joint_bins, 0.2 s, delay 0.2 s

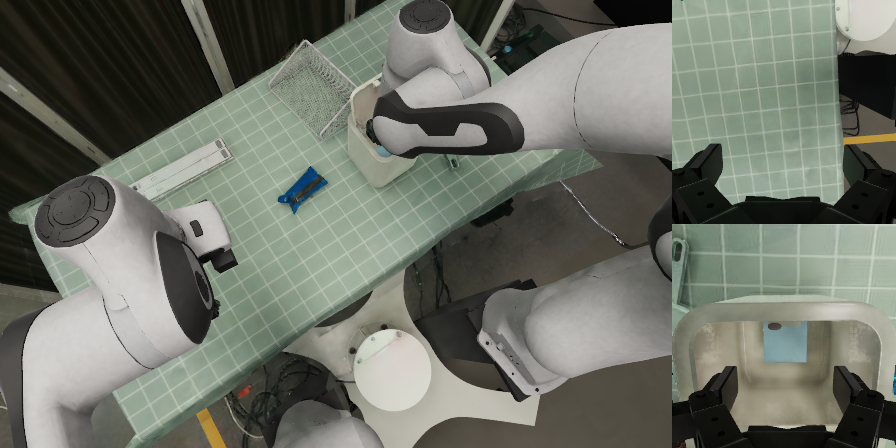R joints 1 -1 6 -143 0 142 135, 465 -191 162, 0 0 -100, -12 99 0, 66. L joints 0 -40 1 -154 1 112 46, 322 259 304, -4 0 -100, -100 0 4, 85. Camera 141 113 964, 24 -12 -96, -47 -89 0

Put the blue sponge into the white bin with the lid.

128 120 127 135 129 113 127 255 128 128 128 128 128 128 128 255
